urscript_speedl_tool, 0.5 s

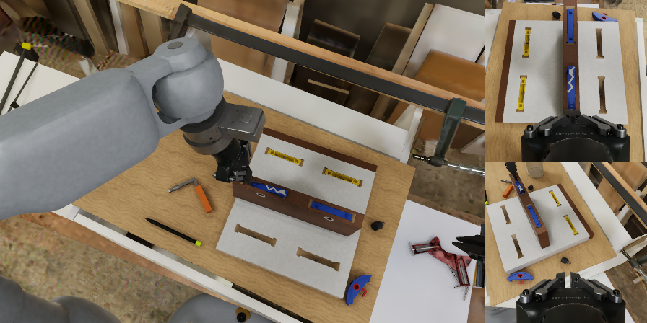R 352 588 93, -36 85 39, 73 0 68, 9. L 14 660 220, 31 94 -12, -34 -1 -94, 0. Camera 1161, 0 93 37, 100 0 0

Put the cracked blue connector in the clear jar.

speedl(in_tool([0.000, 0.000, 0.000, 0.00, 0.00, 0.00]), a=5) # right
rq_move(234) # right
speedl(in_tool([0.034, 0.002, -0.007, -0.01, 0.01, 0.00]), a=5) # left
rq_move(187) # left
